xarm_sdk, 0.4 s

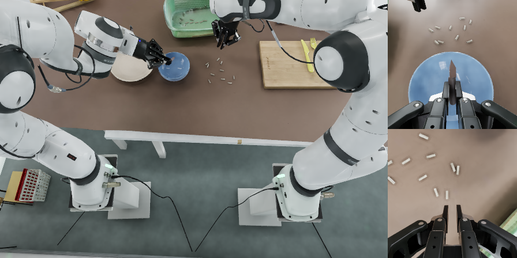R 520 -88 75, -12 16 -98, 61 79 6, 15. L 417 127 88, 7 -76 -65, -100 -10 0, 11. Camera -199 -11 923, 37 2 -93, 5 -100 0
right.set_servo_cartesian([519.9, -87.6, 74.6, 176.5, -11.0, 143.0])
right.set_gripper_position(141)
left.set_servo_cartesian([417.1, 126.6, 88.1, 179.6, -49.8, -84.2])
left.set_gripper_position(105)

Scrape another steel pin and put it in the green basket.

right.set_servo_cartesian([516.0, -88.2, 52.4, 177.8, -7.5, 142.9])
right.set_gripper_position(137)
left.set_servo_cartesian([416.9, 126.7, 87.9, 179.5, -49.8, -84.1])
left.set_gripper_position(0)
